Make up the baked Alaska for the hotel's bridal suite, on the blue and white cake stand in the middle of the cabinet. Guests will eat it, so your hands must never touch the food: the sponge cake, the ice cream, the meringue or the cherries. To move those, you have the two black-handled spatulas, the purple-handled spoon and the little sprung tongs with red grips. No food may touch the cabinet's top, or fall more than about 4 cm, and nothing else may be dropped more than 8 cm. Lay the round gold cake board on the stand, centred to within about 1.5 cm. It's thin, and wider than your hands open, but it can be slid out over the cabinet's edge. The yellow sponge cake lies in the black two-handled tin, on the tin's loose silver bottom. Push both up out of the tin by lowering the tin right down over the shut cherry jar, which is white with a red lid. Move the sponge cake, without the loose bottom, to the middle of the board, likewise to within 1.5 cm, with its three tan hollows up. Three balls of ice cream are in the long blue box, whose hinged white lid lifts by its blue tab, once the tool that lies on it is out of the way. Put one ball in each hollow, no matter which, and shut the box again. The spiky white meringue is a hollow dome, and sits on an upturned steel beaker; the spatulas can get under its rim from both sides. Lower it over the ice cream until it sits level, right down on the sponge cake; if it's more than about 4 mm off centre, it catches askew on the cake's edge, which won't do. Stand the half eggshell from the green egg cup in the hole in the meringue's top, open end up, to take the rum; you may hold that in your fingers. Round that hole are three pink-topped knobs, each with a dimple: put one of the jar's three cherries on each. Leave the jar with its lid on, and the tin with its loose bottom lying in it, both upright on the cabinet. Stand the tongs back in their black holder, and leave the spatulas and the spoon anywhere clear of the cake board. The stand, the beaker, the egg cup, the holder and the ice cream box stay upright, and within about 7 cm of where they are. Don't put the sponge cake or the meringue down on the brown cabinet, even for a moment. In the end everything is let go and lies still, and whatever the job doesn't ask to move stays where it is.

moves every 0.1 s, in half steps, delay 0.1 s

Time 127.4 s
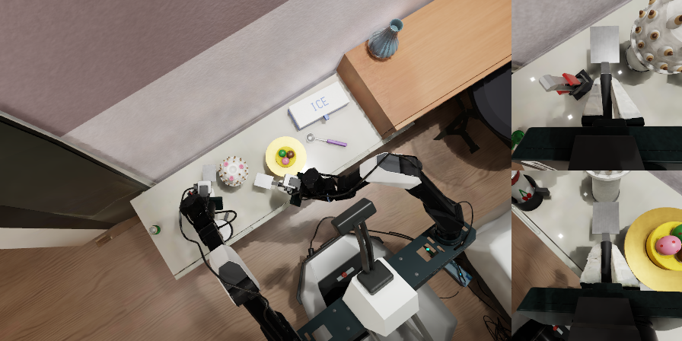C581 R520834290427565521527500596016 L458833285497576565600500505016

R483500499499504502490
R483498499499506502490
R487496497
R493494496
R497494497
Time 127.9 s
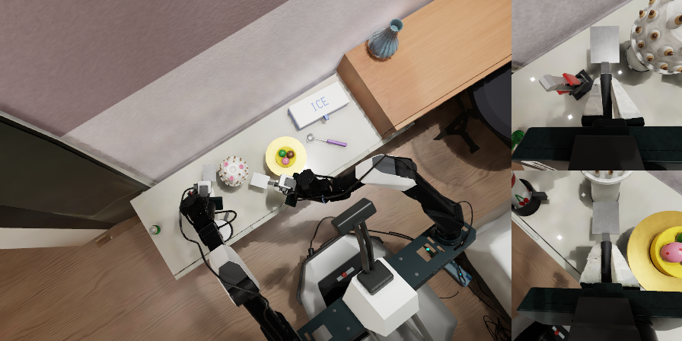C581 R518835290428565522529500596016 L458833285497576565600500505016

R497492500
R497492500
R497492500
R498494499
R498496499
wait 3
R491496508 L513498500
R483496512 L527494502503498500490
R477500512 L538494501
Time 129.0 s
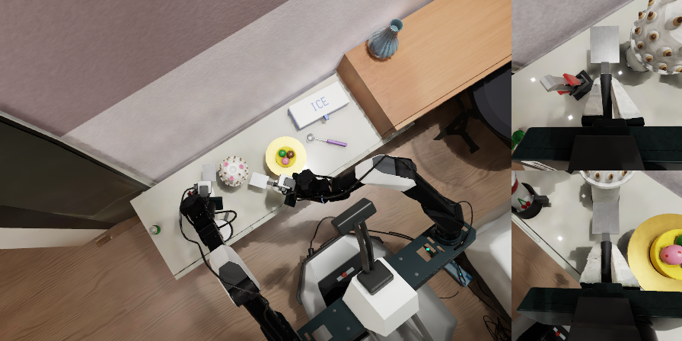C581 R515833290427564523530501595016 L459832285496575566600501505016

R478506508 L541500500
R479508506 L526504500
R479506506 L513504500
R486496504499500502490 L504494501
R496486502 L503486500
